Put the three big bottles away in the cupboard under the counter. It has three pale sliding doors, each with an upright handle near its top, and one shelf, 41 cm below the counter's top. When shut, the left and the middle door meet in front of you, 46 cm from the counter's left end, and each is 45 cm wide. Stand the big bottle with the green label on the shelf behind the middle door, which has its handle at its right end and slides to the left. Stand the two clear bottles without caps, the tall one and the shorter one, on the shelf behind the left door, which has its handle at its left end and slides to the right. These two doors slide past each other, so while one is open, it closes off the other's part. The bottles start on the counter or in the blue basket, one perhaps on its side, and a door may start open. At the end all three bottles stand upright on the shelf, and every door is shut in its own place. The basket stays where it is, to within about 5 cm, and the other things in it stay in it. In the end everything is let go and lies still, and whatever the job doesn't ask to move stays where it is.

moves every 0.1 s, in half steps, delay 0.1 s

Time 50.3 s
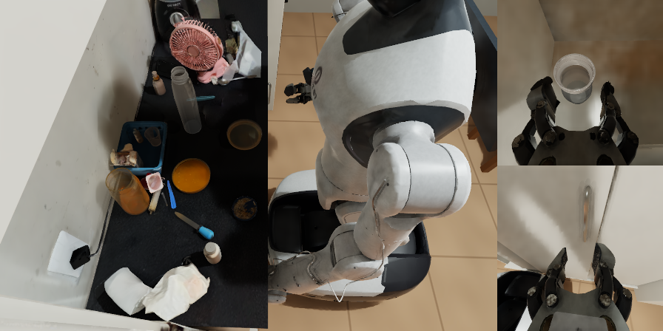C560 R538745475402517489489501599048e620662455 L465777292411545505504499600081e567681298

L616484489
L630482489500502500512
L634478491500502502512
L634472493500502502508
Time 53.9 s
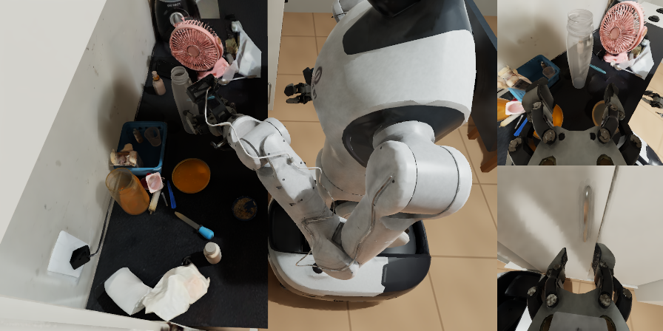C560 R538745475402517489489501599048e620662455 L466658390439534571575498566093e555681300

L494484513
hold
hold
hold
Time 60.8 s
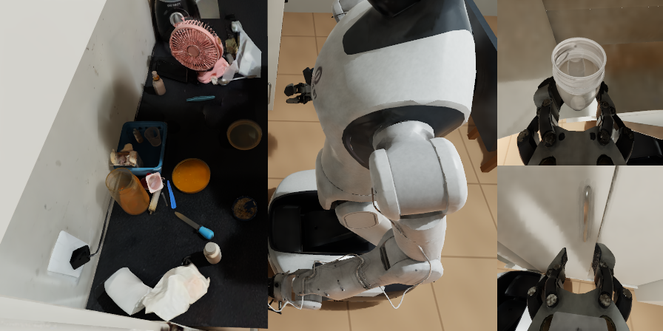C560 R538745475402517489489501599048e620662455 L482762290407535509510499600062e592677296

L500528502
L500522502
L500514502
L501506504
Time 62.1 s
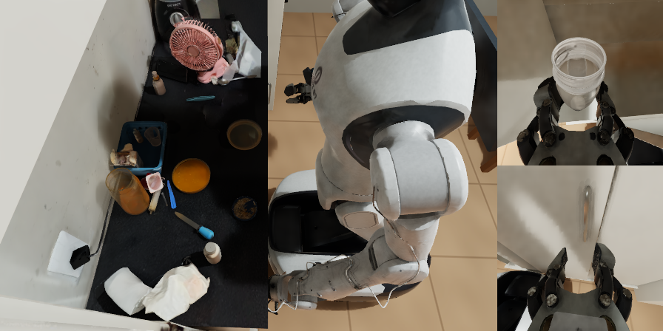C560 R538745475402517489489501599048e620662455 L482766290407535509510499600064e588679296

L532496498500500500519
L556488493
L593488488
L609484486
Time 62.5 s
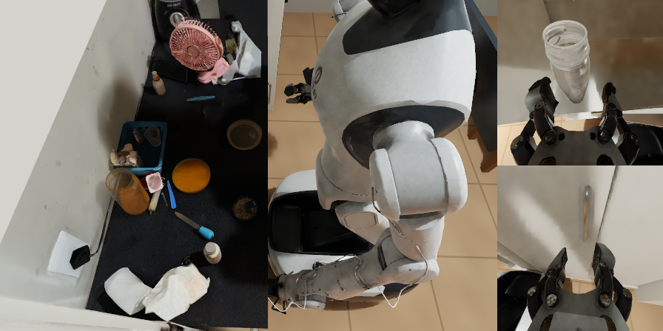C560 R538745475402517489489501599048e620662455 L490766291407535510510499599086e594676296

L601464515499508504460
L579442548499516508460
L564428576502518514470
L563428585502518518489
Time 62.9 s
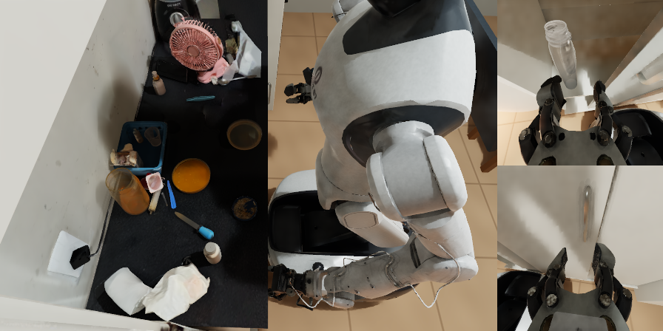C560 R538745475402517489489501599048e620662455 L510755299406529518519500598046e610667297

L562440591504510518500
L558450593506500517500
L538464588506490513500
L518476578503484508500e515492551
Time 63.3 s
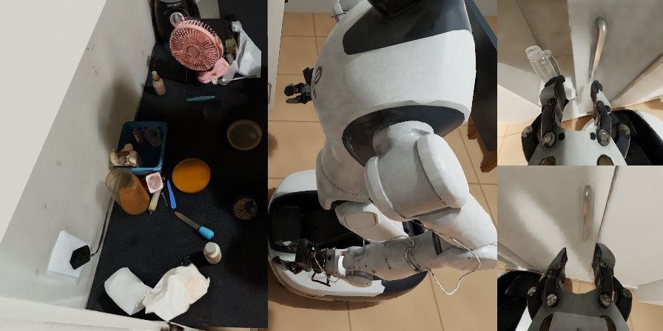C560 R538745475402517489489501599048e620662455 L521744318404517520520500598044e618661302

L504486544502490504500e505496526
L500494514
L497498494
L498498496
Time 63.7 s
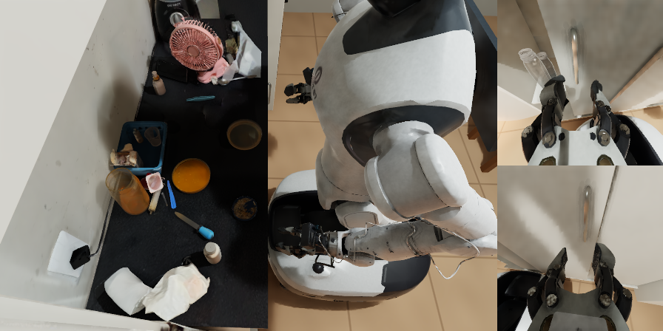C560 R538745475402517489489501599048e620662455 L522743323403515516516499599044e619661307

L498498496
L498498496
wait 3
L476506501500500500486
L452510506500500500486
L437508508500500502491
L437508510
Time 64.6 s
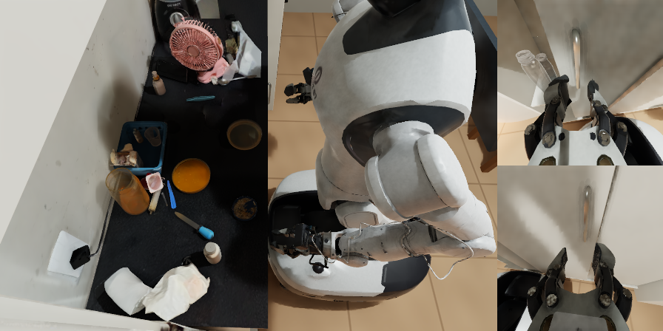C560 R538745475402517489489501599048e620662455 L516744324403516516516500599031e617663307

L463504507500500502476
L486500504500500502477
L501502504500500500487
hold
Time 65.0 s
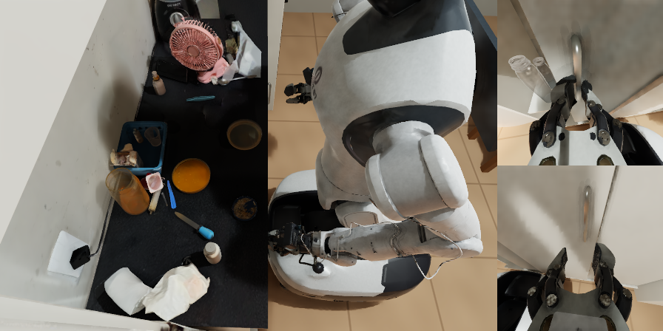C560 R538745475402517489489501599048e620662455 L510745324402515516516500599009e613666307

hold
hold
L498500482
L497500460
L497500428
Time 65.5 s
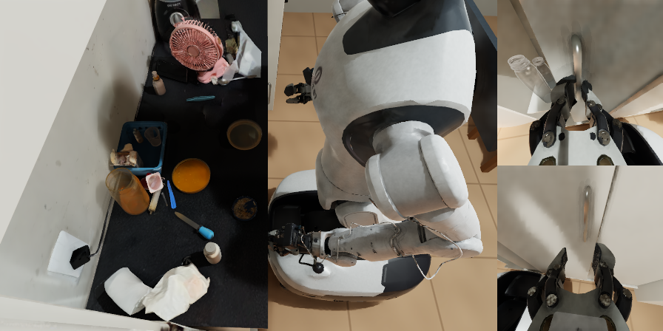C560 R538745475402517489489501599048e620662455 L510745323403515518518498598009e613666305

L498500404
L495500386
L496500377
L496500374
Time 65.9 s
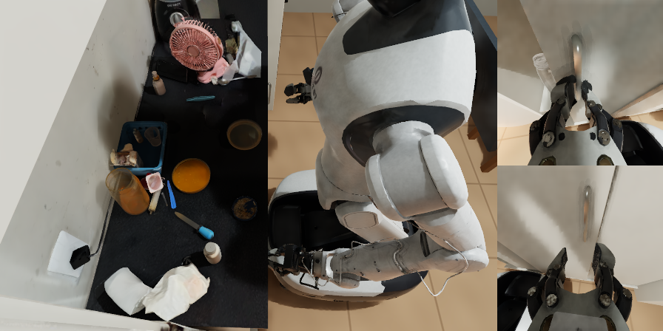C560 R538745475402517489489501599048e620662455 L509745304403515517517498598009e612666297

L496500374
L495500386
L497500398e477496449
L496500420e480496456
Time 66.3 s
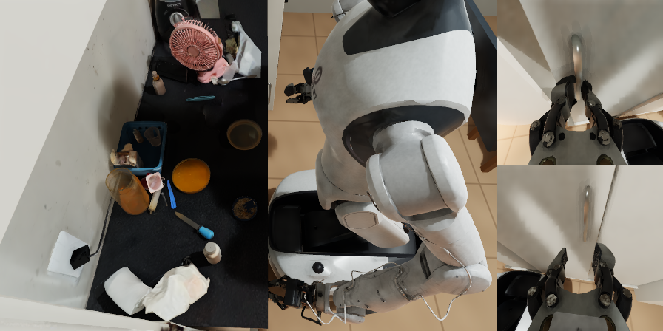C560 R538745475402517489489501599048e620662455 L509745282402515516516499599009e609666288

L496500438
L498500454
L497500458
L498500472
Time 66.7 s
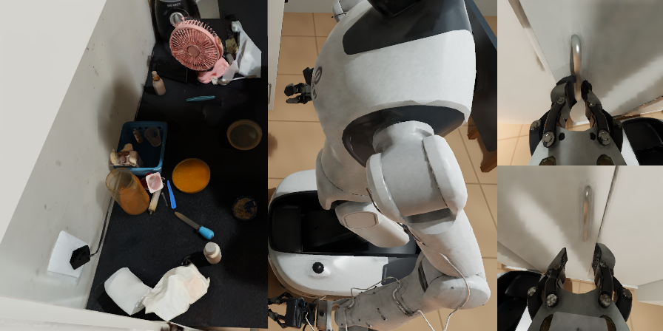C560 R538745475402517489489501599048e620662455 L509745274403515517517499599009e606665283

L498500484
L497500492
L499500494
L499500494
L497500494
L497500494
L499500494
L498500488
L498500484
L497500480
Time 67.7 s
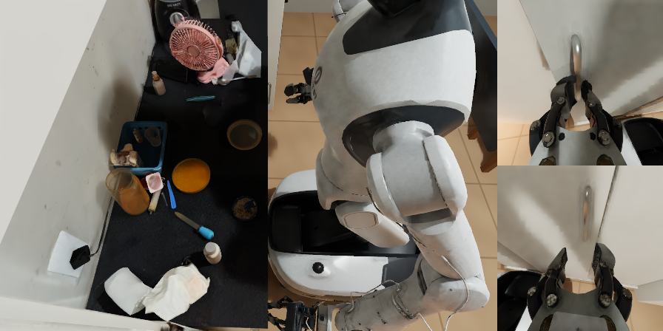C560 R538745475402517489489501599048e620662455 L509745272403515517517499599009e605665282

L497500480
L499500476
L500500500500500500500
hold
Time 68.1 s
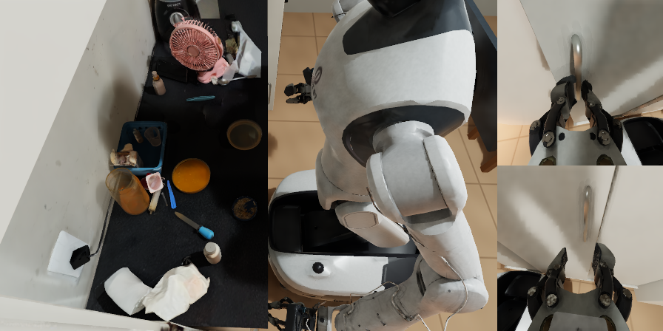C560 R538745475402517489489501599048e620662455 L509745272403514518518498598009e605666282

hold
hold
hold
L502500498500500500525
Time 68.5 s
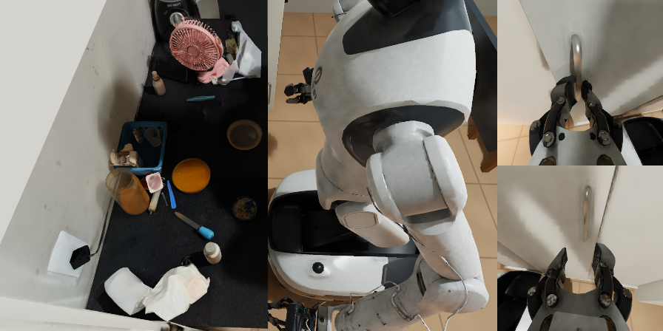C560 R538745475402517489489501599048e620662455 L509745272403514518518498598009e605665282

L502500498500500500525
L520500497500500500533
L540498497500500500519
L562502496500500500510
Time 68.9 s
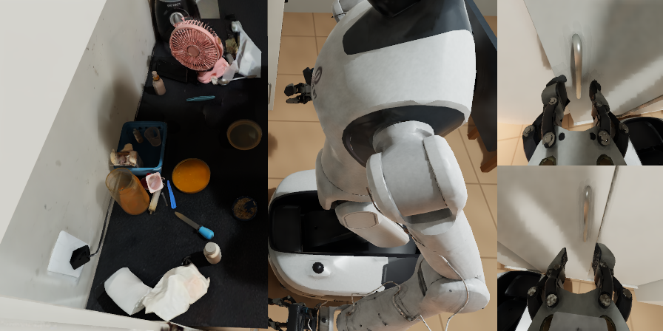C560 R538745475402517489489501599048e620662455 L512745271403514517517498599047e606665282

L570502497
L566504497
L556504499
L533504502
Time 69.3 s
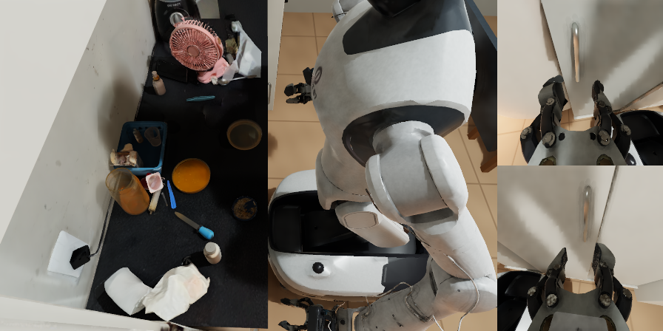C560 R538745475402517489489501599048e620662455 L523745270402514517517499599048e609662282

L512504502
L502500504
hold
hold
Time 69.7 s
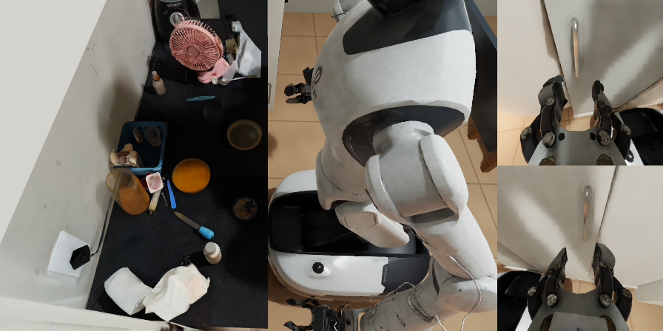C560 R538745475402517489489501599048e620662455 L526745270402514517517498599048e610662282

hold
hold
hold
hold
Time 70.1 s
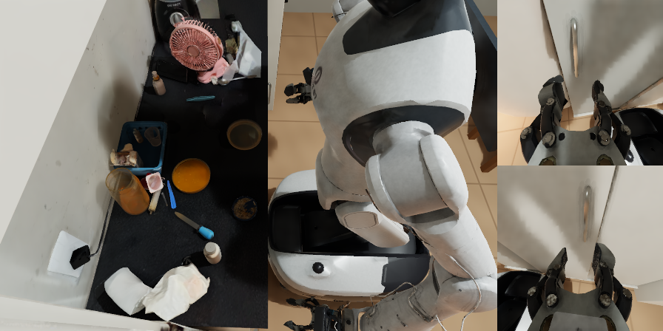C560 R538745475402517489489501599048e620662455 L526745270402514517517498598048e610662282

hold
hold
hold
hold
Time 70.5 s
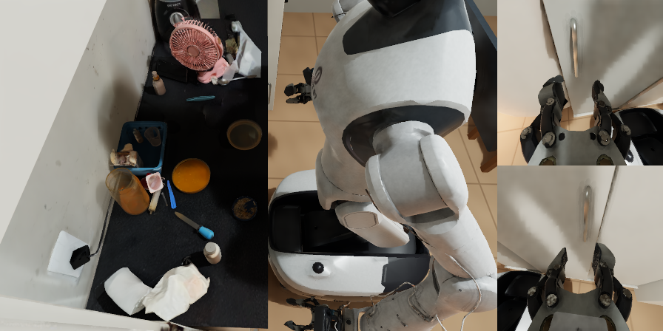C560 R538745475402517489489501599048e620662455 L526745270403514517517498598048e610662282

hold
hold
hold
hold
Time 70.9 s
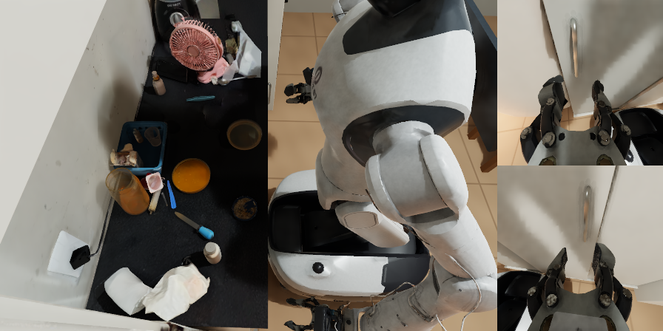C560 R538745475402517489489501599048e620662455 L526745270403514517517498598048e610662282

done
